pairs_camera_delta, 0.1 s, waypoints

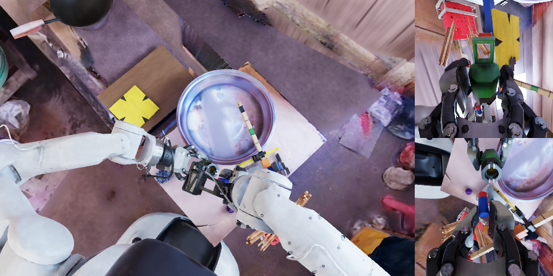R 49 112 841, -24 -1 97, 35 -93 8, 15. L -5 88 963, 85 31 42, 31 -95 7, 43. Camera 1176, 0 -23 -97

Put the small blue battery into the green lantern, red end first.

R: position x=-2 y=-9 z=+4 rotation rx=+0.0 ry=-0.5 rz=-0.7 grip=-15 | L: position x=+1 y=+0 z=-2 rotation rx=+0.3 ry=-0.2 rz=+0.3 grip=-43
